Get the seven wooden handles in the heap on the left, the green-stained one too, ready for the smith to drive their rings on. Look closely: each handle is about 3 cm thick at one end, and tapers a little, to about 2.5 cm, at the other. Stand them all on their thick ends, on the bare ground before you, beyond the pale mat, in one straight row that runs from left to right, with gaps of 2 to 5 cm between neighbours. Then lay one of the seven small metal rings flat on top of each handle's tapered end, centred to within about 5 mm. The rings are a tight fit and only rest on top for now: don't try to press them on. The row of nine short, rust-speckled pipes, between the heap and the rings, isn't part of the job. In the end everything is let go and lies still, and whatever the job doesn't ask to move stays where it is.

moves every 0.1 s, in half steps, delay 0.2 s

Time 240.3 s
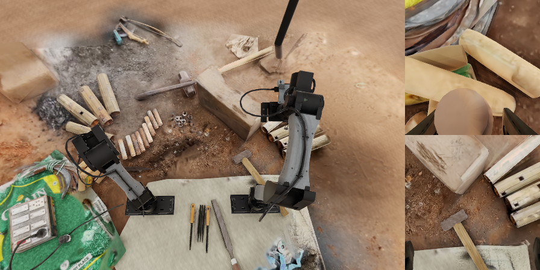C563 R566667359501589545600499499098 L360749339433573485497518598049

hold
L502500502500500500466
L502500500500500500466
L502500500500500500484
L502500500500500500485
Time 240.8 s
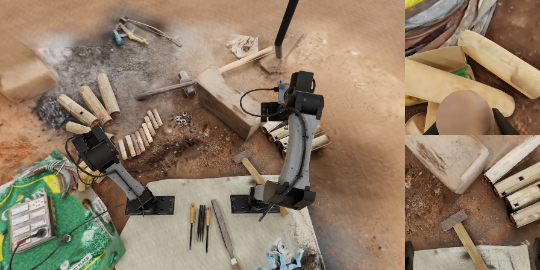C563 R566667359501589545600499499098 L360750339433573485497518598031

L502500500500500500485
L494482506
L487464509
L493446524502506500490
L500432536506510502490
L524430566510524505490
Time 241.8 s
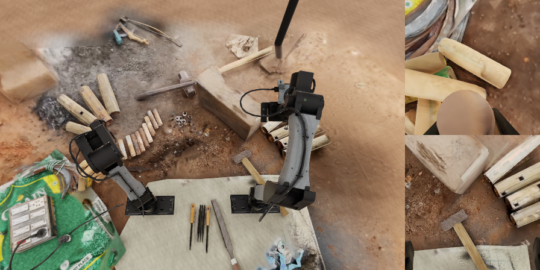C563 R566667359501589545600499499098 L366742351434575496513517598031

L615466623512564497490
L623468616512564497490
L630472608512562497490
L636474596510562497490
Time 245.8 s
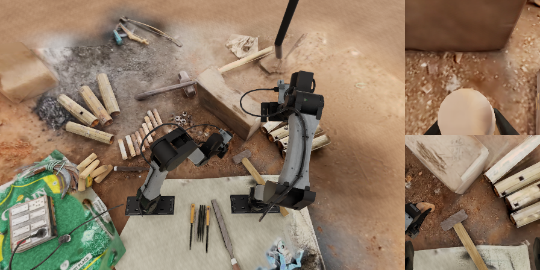C563 R566667359501589545600499499098 L528748368556561556571501429031

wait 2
L502506500
L502514498502502500490
L502520498
L500526498
L498526498
L500522500
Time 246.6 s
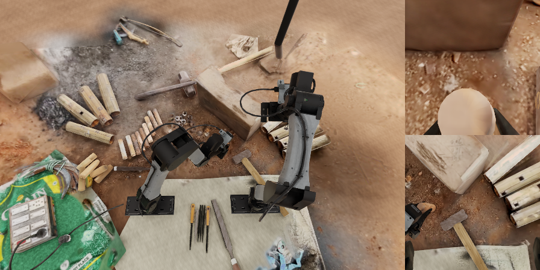C563 R566667359501589545600499499098 L528749368556560556570501429031

L500518500
L498518498
L498518498
L498518498
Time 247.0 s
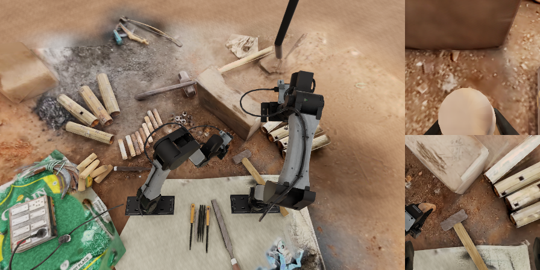C563 R566667359501589545600499499098 L529750368557559557570501429031

L498518498
L496518498
L496518498
L496518498
L494518498
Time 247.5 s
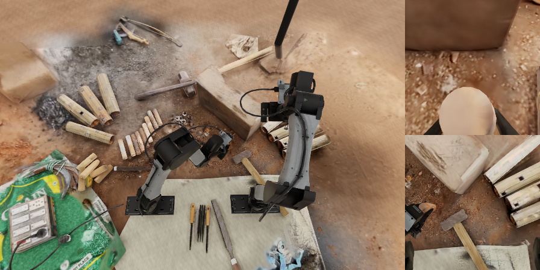C563 R566667359501589545600499499098 L529750368557559557570501428031

L494518498
L494516498
L494518498
L494516498
L494510498
L494502498
L494502498498500504524
L494502498498500504524
L498496502500500502516
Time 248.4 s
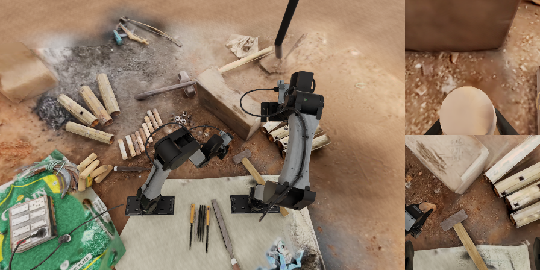C563 R566667359501589545600499499098 L529751368557560556570501428038

L500492502
L500490504
L500490504
L488478493
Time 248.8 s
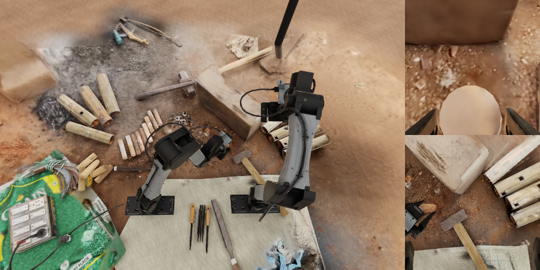C563 R566667359501589545600499499098 L528752367556561556570502428054

L479466481
L468438472
L472404472506498492500
L487382485509498490500
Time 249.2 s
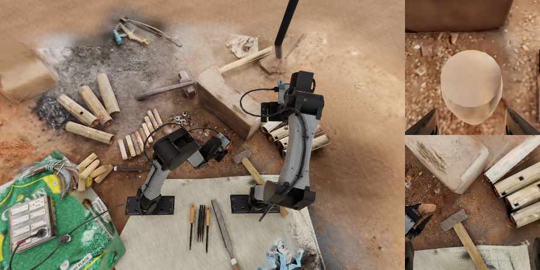C563 R566667359501589545600499499098 L523750362554564554569502428054

L496380496507498490500
L483400523502488492495
L469418544500478492495
L440436572497460490500
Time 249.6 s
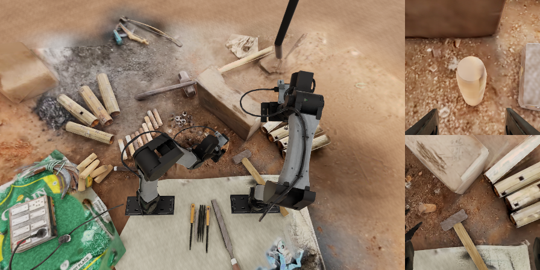C563 R566667359501589545600499499098 L520738359554565553569502428052

L414442597493446488500
L388448603491434487500
L373450605491428485500
L364452594493424486500
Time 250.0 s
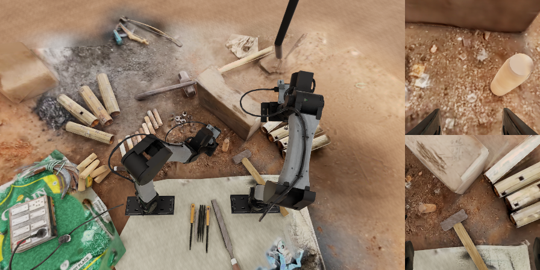C563 R566667359501589545600499499098 L506737369540572557583498444049

L358454588493422486500
L353456573495422486500
L350456565497422486500
L345458551499420488500
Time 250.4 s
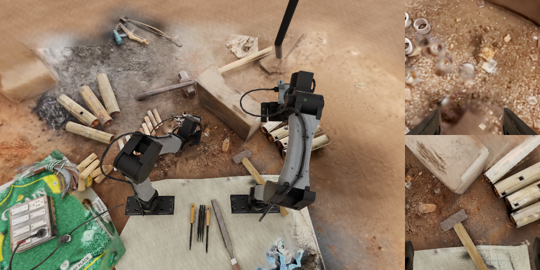C563 R566667359501589545600499499098 L481737379517579559598493480049

L343458543501420488500
L342458531503418490500
L338458520503418490500
L339458506502416492500
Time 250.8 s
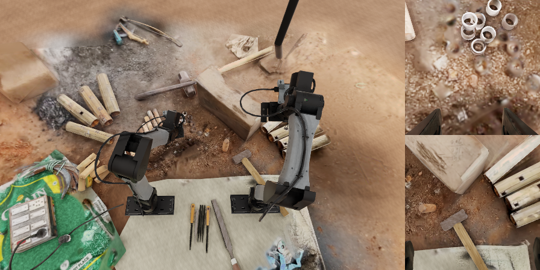C563 R566667359501589545600499499098 L455738381496585553597491521049

L340456496504416494500
L343456483506416496500
L343456475506416498500
L348456461506416500500
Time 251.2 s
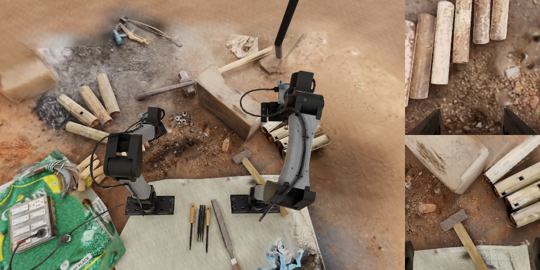C563 R566667359501589545600499499098 L430739376478589539580493560049

L351458453508414500500
L358458437508414502500
L362458430506414504500
L371458418506414508500
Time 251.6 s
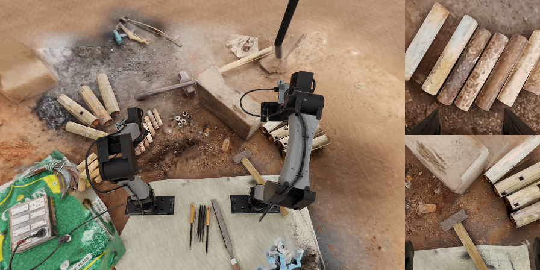C563 R566667359501589545600499499098 L408738365467592520547497588049

L375458412505414510500
L386464405503418510500
L394468403503420512500
L409478418503434514500
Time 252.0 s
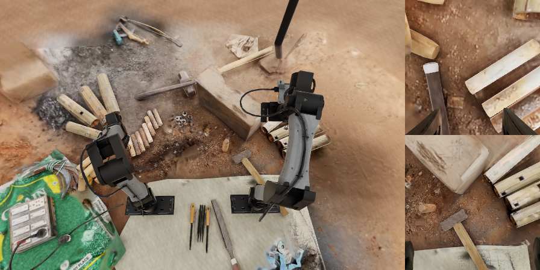C563 R566667359501589545600499499098 L390737347464593500506503600049

L422490431503446514500
L441504456501464512500
L456520473501478510500
L471516486500488508500
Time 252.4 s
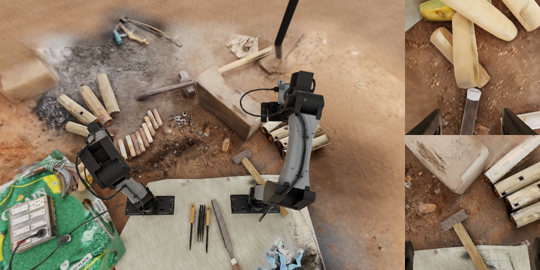C563 R566667359501589545600499499098 L380737335464592489477503597049

L483508485498492506500
L489502485496494504500
L489500485498494504500
L489500485498494504500
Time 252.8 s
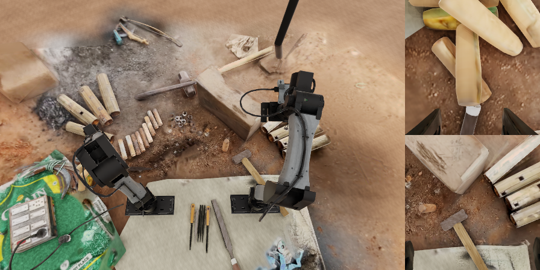C563 R566667359501589545600499499098 L377739335463592489474501597049

L489500487498494504500
L493500490498494504500
L494500494
L496500496
hold
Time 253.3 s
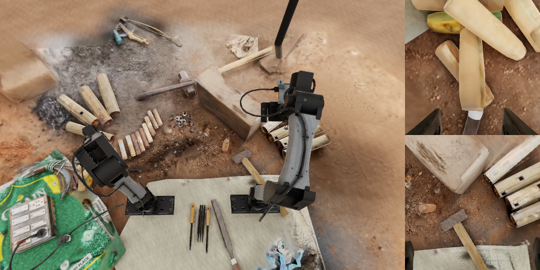C563 R566667359501589545600499499098 L376739334462592488473502596049

hold
hold
hold
L490512497
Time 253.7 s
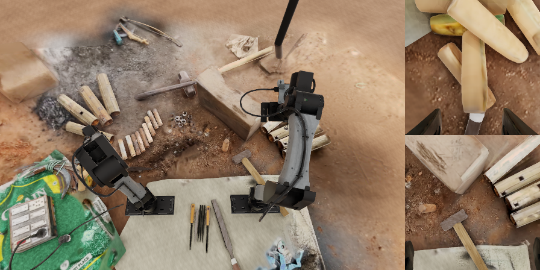C563 R566667359501589545600499499098 L376739333462591487472502596049

L480526495
L471552488
L469570486496502496500
L477568487494504494500
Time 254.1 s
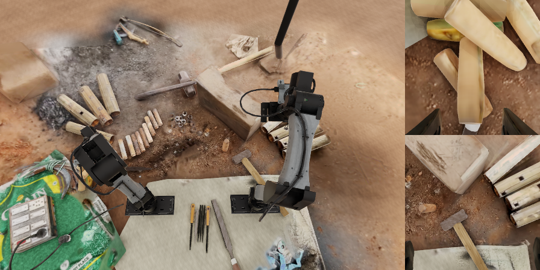C563 R566667359501589545600499499098 L372743333460591488468499595049

L487558489494506494500
L490538497498508496500
L492526500498508496500
L500514502498508496500
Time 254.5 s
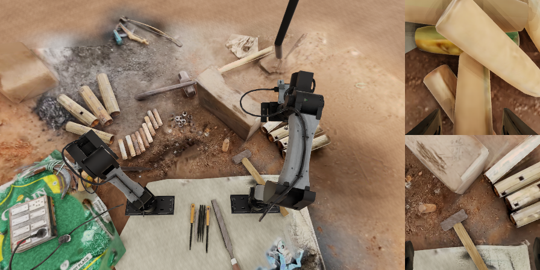C563 R566667359501589545600499499098 L367754331460591485467501595049

L502508504500508496500
L502502508502506496500
L504502506500506496500
L504502506500506496500
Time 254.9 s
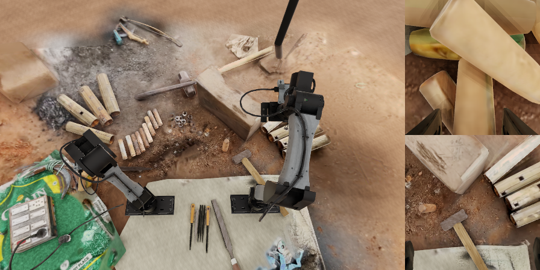C563 R566667359501589545600499499098 L366755331460591485468502595049

L506502506500506496500
L504502506502504496500
L504500504
L502500504
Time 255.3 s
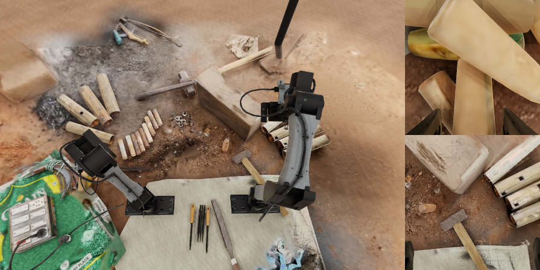C563 R566667359501589545600499499098 L367755331461591486470502595049

hold
hold
hold
L498498500500500500467
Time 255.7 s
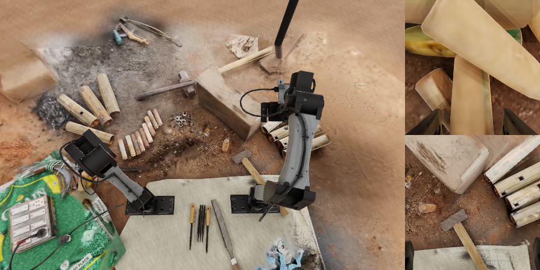C563 R566667359501589545600499499098 L367755331462591487470501596049

L498498500500500500467
L498498500500500500484
L496498502500500502486
L496498502500500502486
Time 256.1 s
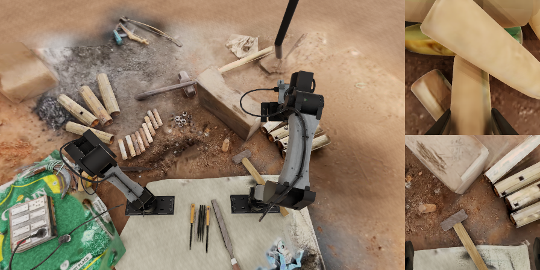C563 R566667359501589545600499499098 L367755331462592487471502596031

L496498500500500502486
L514488507
L529478514
L551458521
L566440532
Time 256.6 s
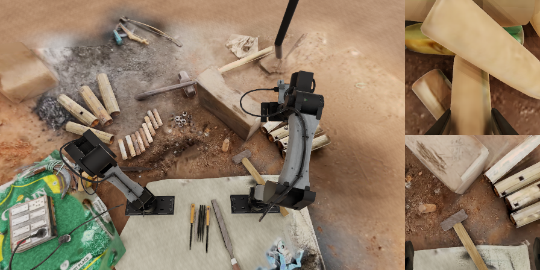C563 R566667359501589545600499499098 L368755331463592485471504596031

L569434554510504501490
L566438568512508497490
L574450597513518487490
L585452627519524481490
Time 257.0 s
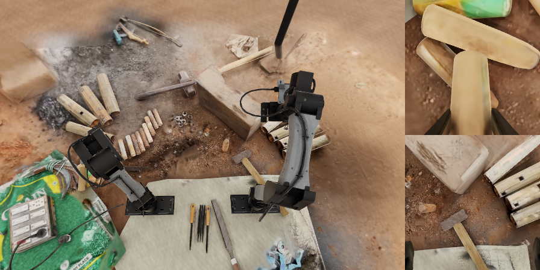C563 R566667359501589545600499499098 L381748336467593484477508597031

L602460638520530473490
L618476631516532467490
L633492616510532463490
L644498607506532460490
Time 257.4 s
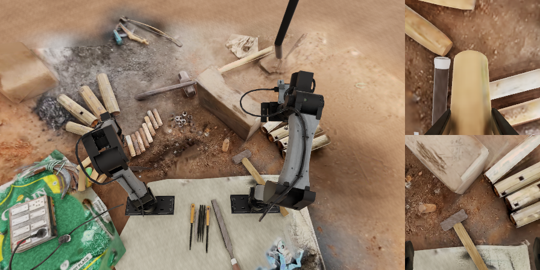C563 R566667359501589545600499499098 L395741355476597494496505600031

L655498593505532458490
L659496586503532458490
L668496570499532456490
L673498562497532456490
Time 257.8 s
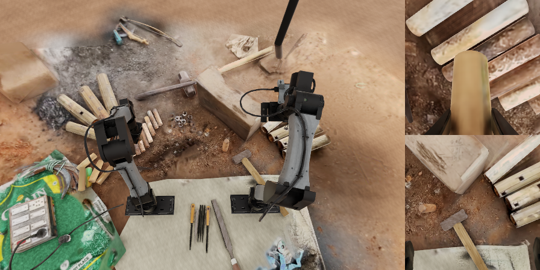C563 R566667359501589545600499499098 L418741370495600496518505598031

L678498547495530458490
L682498535493530457490
L685496519489528457490
L686496509487528457490
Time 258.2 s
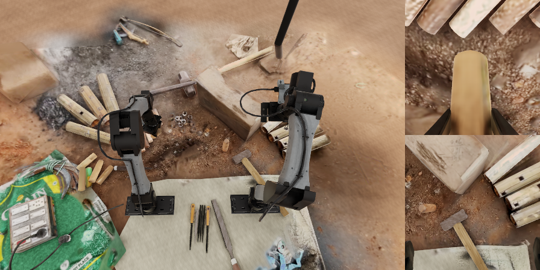C563 R566667359501589545600499499098 L444741379513599490538504592031

L685496495484528459490
L685496483482526459490
L684498469480526461490
L683500459478524461490
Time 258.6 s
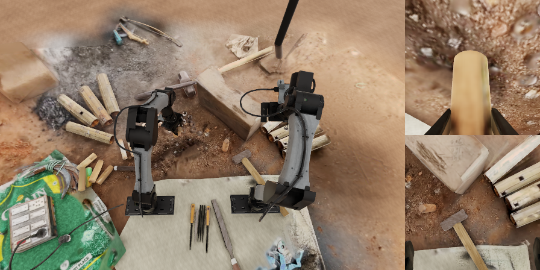C563 R566667359501589545600499499098 L472742379527594478555504584031

L671504448476522464490
L662506442476520466490
L632514444480514473490
L607522448481510479490
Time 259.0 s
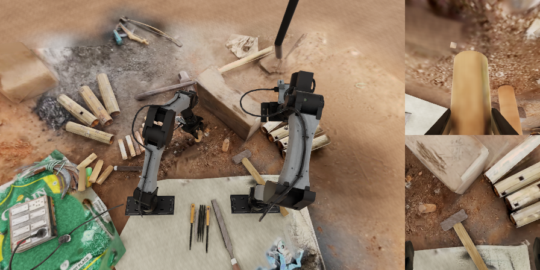C563 R566667359501589545600499499098 L498744372536586463568502573031

L572528466487502485490
L551532481493498490490
L531518488494496492490
L519508487492496496490
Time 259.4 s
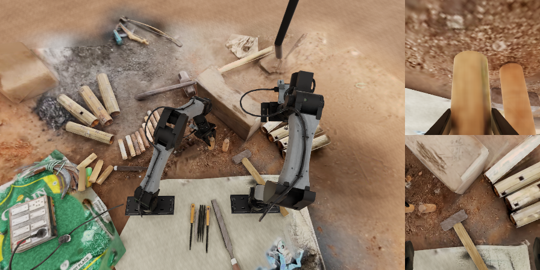C563 R566667359501589545600499499098 L511749366540581457573501569031

L515504483492496496490
L515504485492496496490
L513506483492496498490
L513504483492498498490
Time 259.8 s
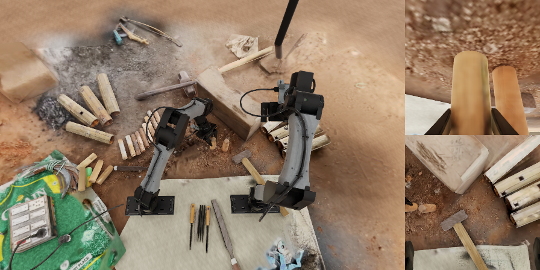C563 R566667359501589545600499499098 L511749367541581457572500569031

L511504485492498498490
L509504489
L504504492
L500504496
